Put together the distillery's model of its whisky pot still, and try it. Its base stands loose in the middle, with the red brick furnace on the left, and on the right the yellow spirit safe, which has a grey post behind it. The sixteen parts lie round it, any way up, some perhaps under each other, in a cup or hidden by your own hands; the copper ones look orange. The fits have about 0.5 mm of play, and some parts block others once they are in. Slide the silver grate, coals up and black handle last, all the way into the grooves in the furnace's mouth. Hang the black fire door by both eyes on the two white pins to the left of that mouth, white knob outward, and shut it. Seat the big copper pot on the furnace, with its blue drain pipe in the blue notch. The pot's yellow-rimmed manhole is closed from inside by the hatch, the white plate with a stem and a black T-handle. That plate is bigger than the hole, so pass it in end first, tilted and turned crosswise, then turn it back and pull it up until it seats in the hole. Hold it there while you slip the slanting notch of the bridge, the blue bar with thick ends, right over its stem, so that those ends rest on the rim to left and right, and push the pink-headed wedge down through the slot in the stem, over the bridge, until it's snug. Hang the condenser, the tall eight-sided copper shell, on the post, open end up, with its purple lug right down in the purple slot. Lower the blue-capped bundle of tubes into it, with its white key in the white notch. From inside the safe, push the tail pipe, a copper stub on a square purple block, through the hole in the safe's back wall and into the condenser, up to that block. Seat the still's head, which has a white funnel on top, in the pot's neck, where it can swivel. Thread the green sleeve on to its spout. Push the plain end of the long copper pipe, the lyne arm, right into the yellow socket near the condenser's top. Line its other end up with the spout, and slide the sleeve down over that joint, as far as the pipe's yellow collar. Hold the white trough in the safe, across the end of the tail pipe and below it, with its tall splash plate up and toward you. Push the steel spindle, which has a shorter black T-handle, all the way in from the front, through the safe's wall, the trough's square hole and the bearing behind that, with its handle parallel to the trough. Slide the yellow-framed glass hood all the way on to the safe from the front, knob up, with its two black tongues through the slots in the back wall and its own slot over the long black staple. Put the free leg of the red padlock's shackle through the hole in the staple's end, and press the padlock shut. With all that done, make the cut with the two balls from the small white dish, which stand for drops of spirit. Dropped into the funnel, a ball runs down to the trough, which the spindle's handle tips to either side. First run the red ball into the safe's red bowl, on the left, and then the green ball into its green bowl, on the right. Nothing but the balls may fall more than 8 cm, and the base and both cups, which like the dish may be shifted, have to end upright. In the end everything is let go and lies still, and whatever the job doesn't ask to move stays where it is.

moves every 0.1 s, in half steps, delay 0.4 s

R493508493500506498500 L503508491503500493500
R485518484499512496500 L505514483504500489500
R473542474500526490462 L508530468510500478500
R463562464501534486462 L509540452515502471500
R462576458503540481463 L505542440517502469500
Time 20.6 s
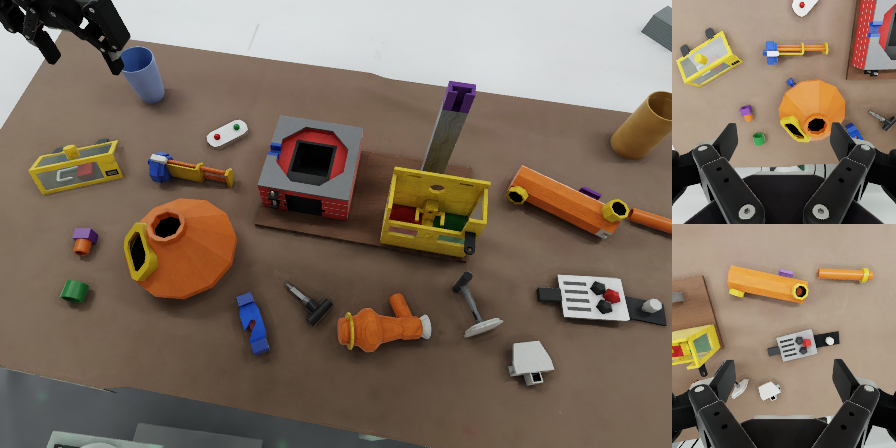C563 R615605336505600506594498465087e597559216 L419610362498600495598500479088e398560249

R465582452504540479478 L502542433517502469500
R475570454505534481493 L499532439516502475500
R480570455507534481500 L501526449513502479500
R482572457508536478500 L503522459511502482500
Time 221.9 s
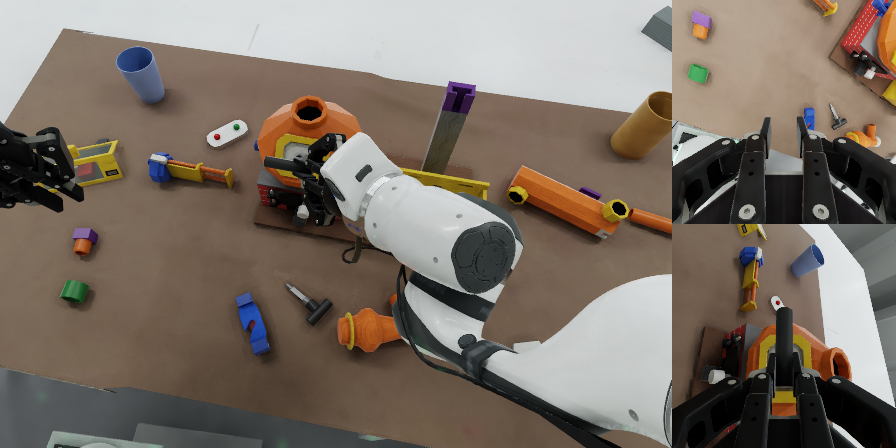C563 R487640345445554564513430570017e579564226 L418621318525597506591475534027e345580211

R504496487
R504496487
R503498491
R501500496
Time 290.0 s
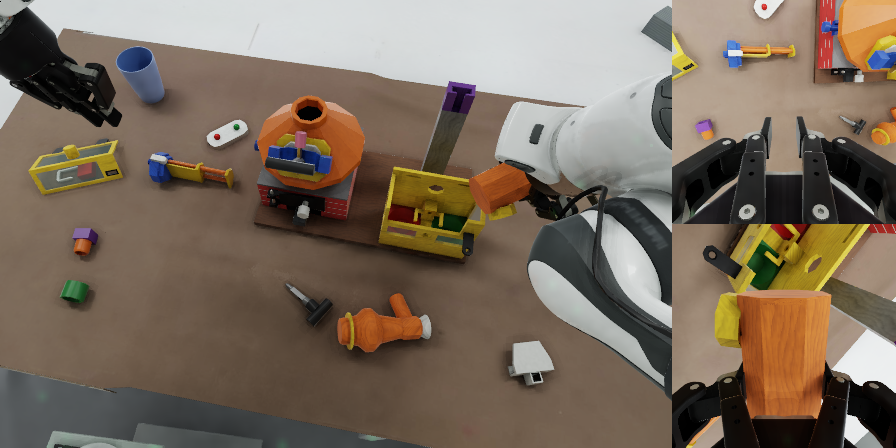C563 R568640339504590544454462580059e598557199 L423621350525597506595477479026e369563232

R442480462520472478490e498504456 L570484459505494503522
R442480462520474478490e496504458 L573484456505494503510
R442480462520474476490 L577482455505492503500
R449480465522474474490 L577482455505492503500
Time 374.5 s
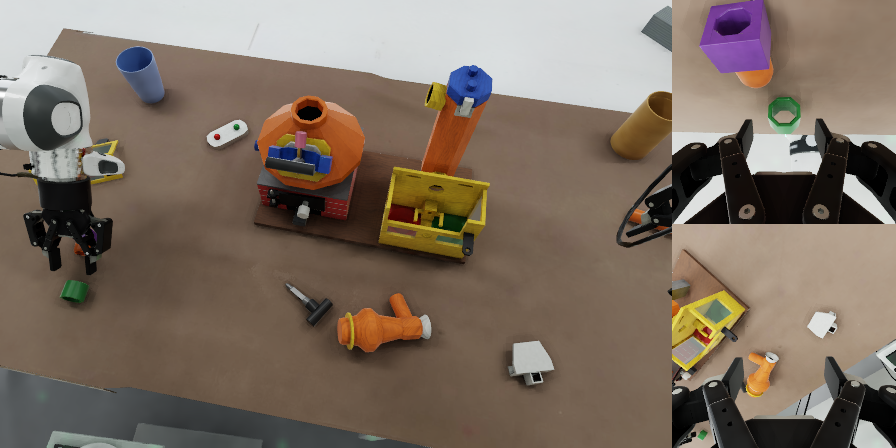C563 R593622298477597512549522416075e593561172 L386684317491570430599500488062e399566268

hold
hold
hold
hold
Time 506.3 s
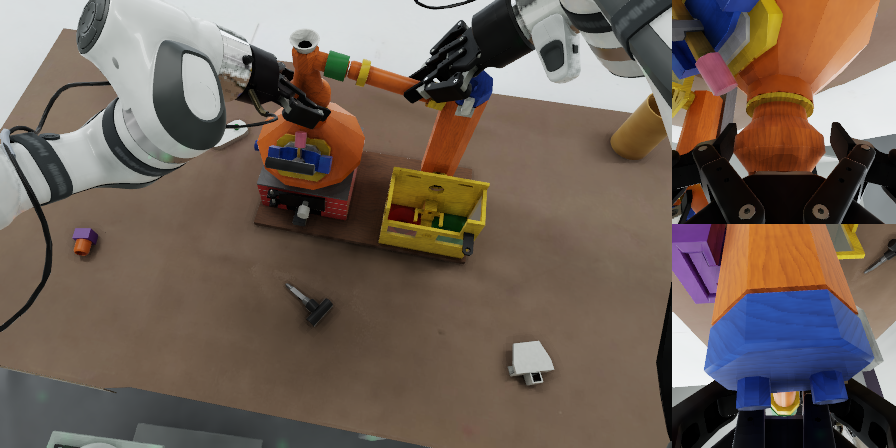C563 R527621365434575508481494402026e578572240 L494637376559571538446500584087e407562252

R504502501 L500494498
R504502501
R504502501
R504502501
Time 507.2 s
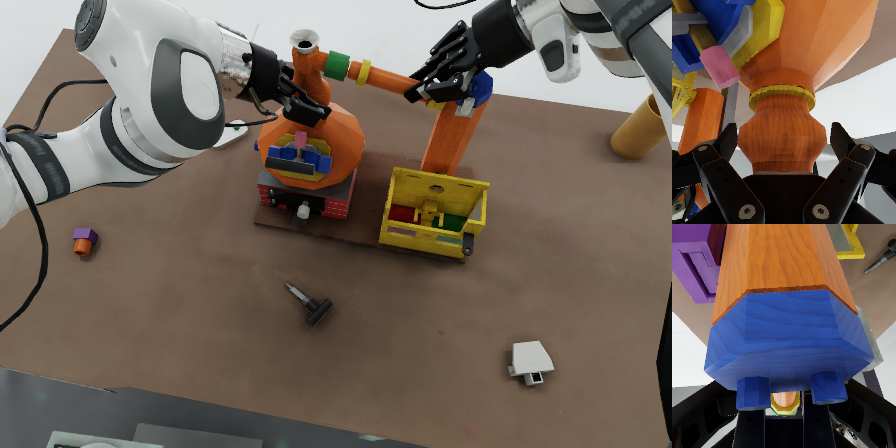C563 R527621365434575508481494402026e578572240 L494636376560571539446499584087e406561251

R504502501 L493490495
R504502501 L484482491
R504502501 L474468482
R504502501 L462458472
R504502501 L459452453503506506500
R504502501 L458450437504510509500
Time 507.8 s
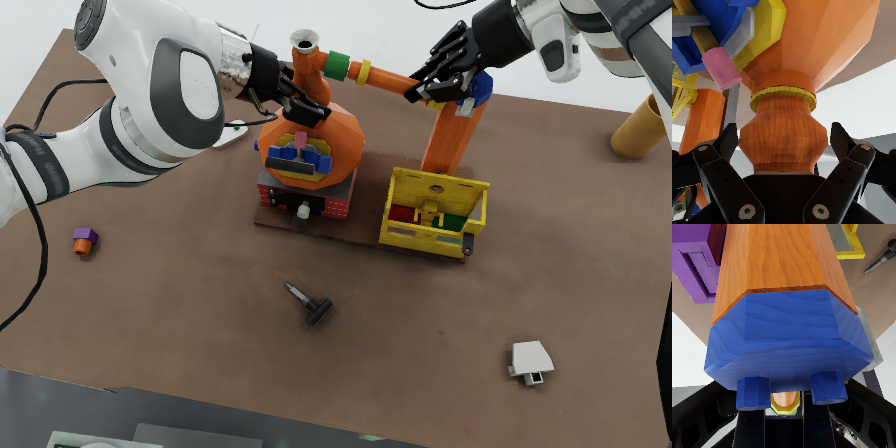C563 R527621365434575508481494402026e578572240 L494636376560571538447500585087e406561251

R504502501 L467452417506518513500
R504502501 L475458405509524517500
R504502501 L484474424508520513500
R504502501 L491482428509526519500
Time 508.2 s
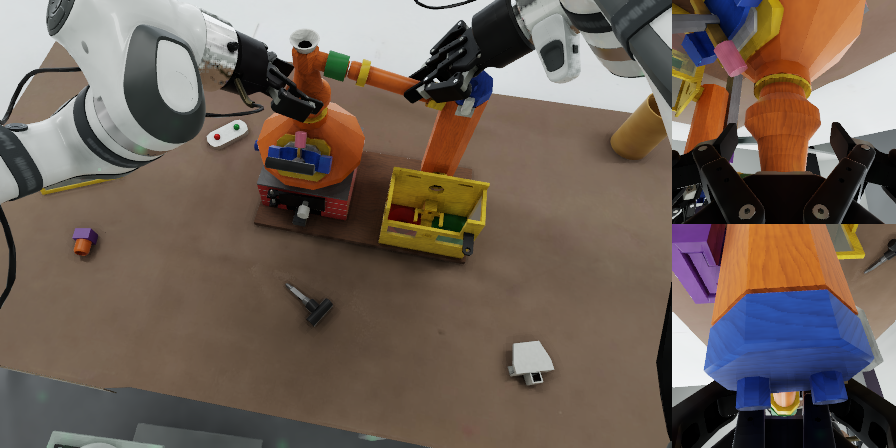C563 R527621365434575508481494402026e578572240 L491629373560571538448498585087e402560247

R504502501 L494488432512532522500
R504502501 L496490444515540528500
R504502501 L496492456518544529500
R504502501 L497494474520546529500
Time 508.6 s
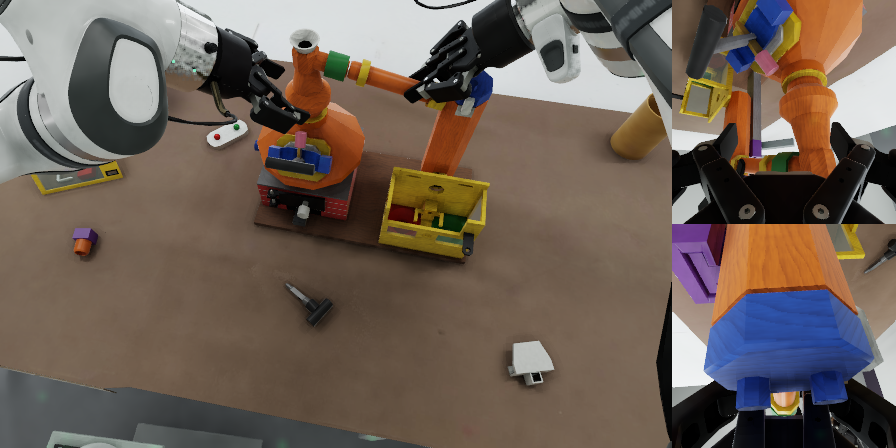C563 R527621365434575508481494402026e578572240 L488622362558574534458492590087e396559237

R504502501 L498494490520548529500
R504502501 L502494500520548529500
R504502501 L503496506520548529500
R504502501 L506498511518548529500
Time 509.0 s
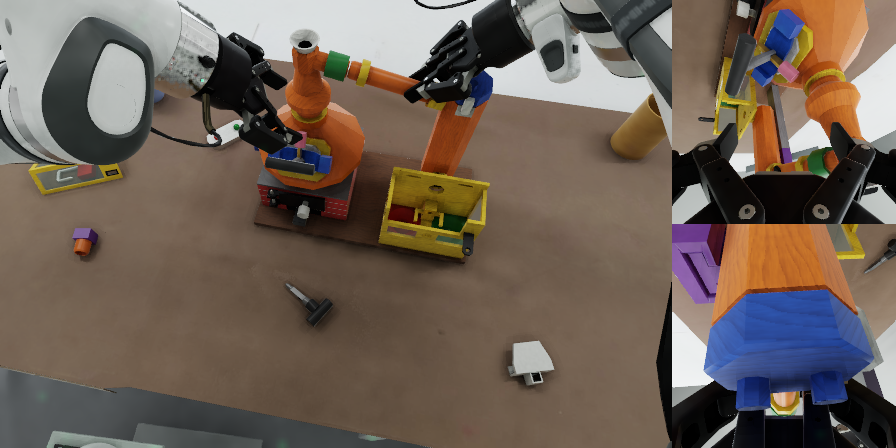C563 R527621365434575508481494402026e578572240 L487621353553580528477482596087e394559233

R504502501 L511502516518550529500
R504502501 L515504518518550529500
R504502501 L518506519518550529500
R504502501 L520506519516550530500
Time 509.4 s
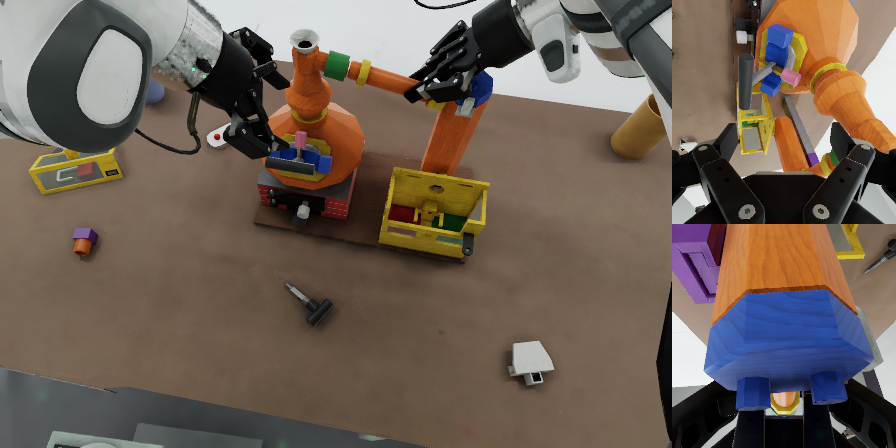C563 R527621365434575508481494402026e578572240 L485620350546586524502472596087e394559233

R504502501 L521504516516552530500
R504502501 L523502516516552530500
R504502501 L525502516516552530500
R504502501 L529502515516552530500
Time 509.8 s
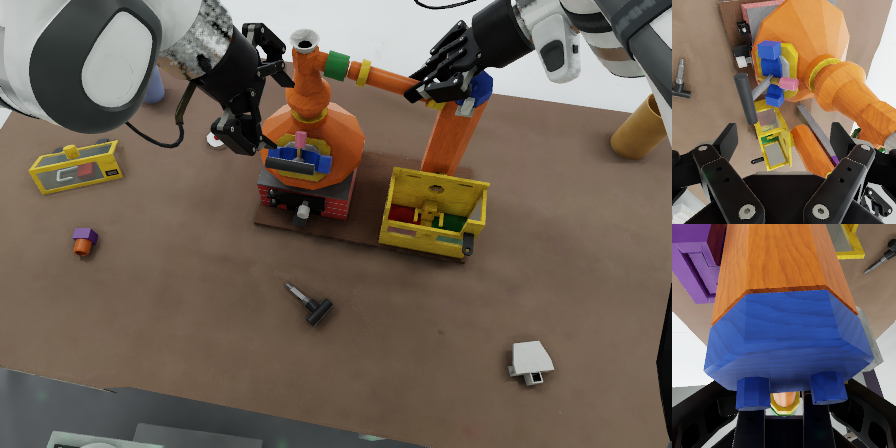C563 R527621365434575508481494402026e578572240 L484620350537590521528467590087e395559235

R504502501 L531502517516552530500
R504502501 L538502519516552530500
R504502501 L544502520516552530500
R504502501 L551502523516552530500
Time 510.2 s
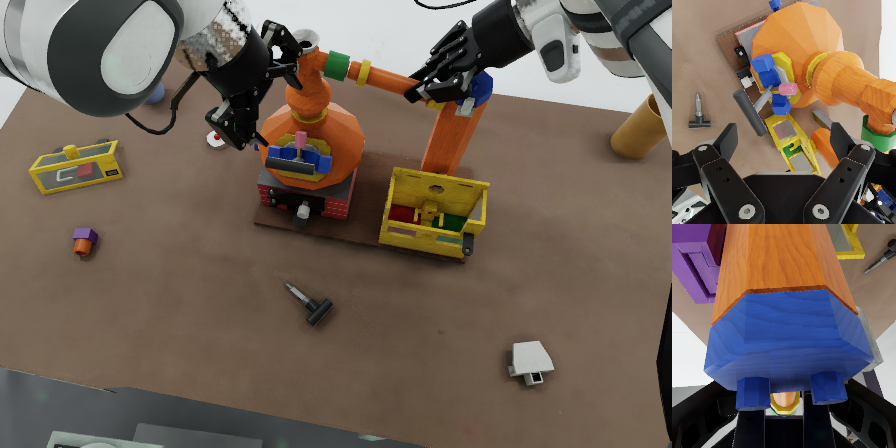C563 R527621365434575508481494402026e578572240 L484620351528594521553467578087e398559238

R504502501 L555502524516552530500
R504502501 L558502526514552530500
R504502501 L558502526514552530500
R504502501 L558502526514552530500
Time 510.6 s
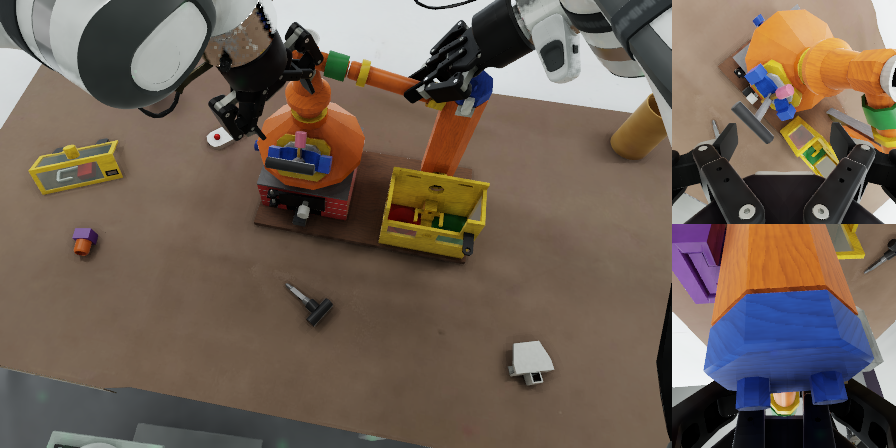C563 R527621365434575508481493402026e578572240 L485619351518596523574472561087e401559241

R504502501 L558502526514552532500
R504502501 L557502524514552532500
R504502501 L559502522514552532500
R504502501 L559502522512552530500
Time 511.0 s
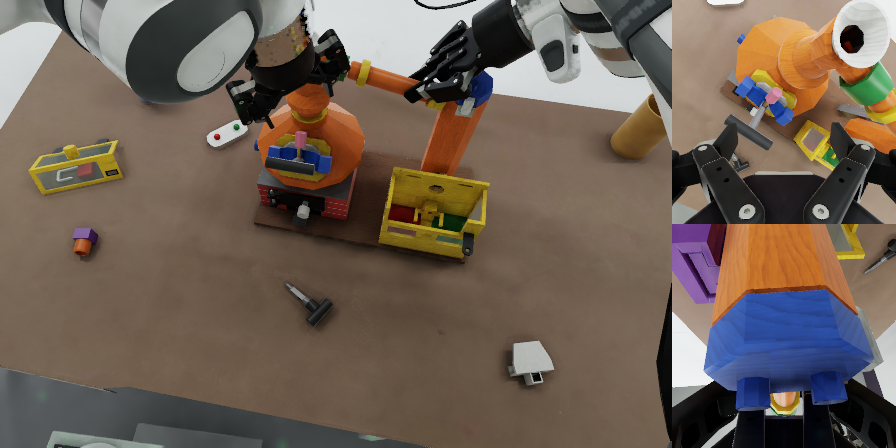C563 R527621365434575508481493402026e578572240 L490618353509596528590480540087e405560245

R504502501 L559502522512552532500
R504502501 L557504522512552530500
R504502501 L557506522512550530500
R504502501 L553512523511544526500
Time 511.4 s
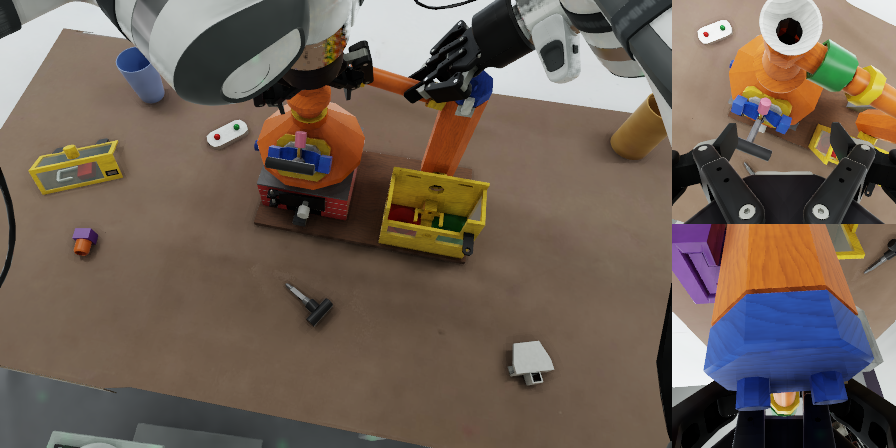C563 R527621365434575508481493402026e578572240 L495617356500594535598493517087e409561248

R504502501 L547516524508540523500
R504502501 L542524527505530517500
R504502501 L538528528504524511500
R504502501 L535526524501518508500
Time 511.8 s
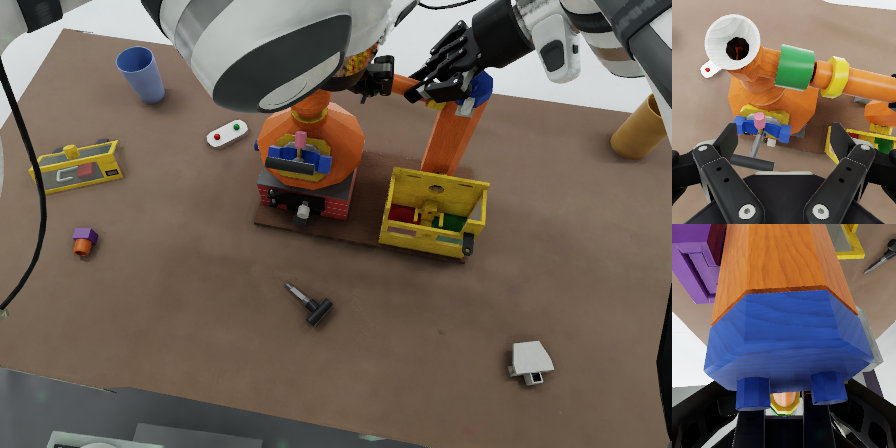C563 R527621365434575508481493402026e578572240 L500616358495591542600508495087e413562251

R504502501 L533524523501516504500
R504502501 L531522523500512502500
R504502501 L529524525502512502500
R504502501 L529522525502510502500
